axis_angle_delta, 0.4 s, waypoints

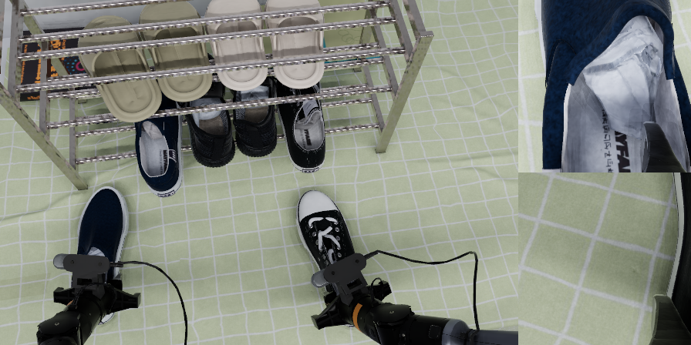R 186 -86 52, 44 21 -87, 32 -95 -7, 25. L 263 318 54, 58 -12 -80, -20 -98 1, 26. Camera 12 75 1017, 41 -5 -91, -13 -99 0

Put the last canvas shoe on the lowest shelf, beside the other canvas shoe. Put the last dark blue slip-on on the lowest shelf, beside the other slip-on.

right position: 0.1 0.0 0.2; rotation: 0.84 0.25 -0.48 1.6; gripper: 0.0
left position: -0.2 0.0 -0.3; rotation: 0.31 0.69 0.65 0.7; gripper: 0.0
